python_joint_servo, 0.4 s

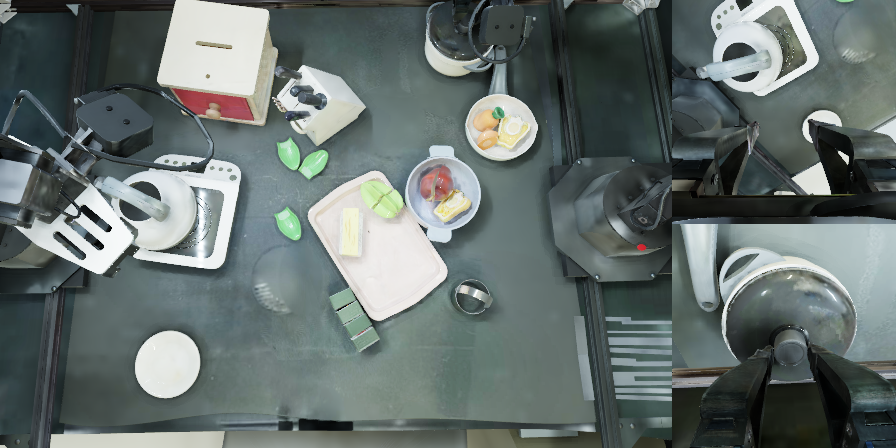R joints -55 10 15 0 62 -144, 323 -238 90, 4 2 -100, -1 100 2, 24. L joints -11 -21 19 0 93 -63, -52 236 243, -1 2 -100, -63 -78 -1, 43. Camera -141 -11 708, 20 -1 -98, -2 -100 1
right.servo_j([-0.959, 0.171, 0.258, 0.001, 1.086, -2.516])
right.gripper.move(0.024)
left.servo_j([-0.194, -0.359, 0.325, -0.004, 1.617, -1.101])
left.gripper.move(0.043)

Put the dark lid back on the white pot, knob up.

right.servo_j([-0.961, 0.192, 0.286, -0.002, 1.057, -2.517])
right.gripper.move(0.012)
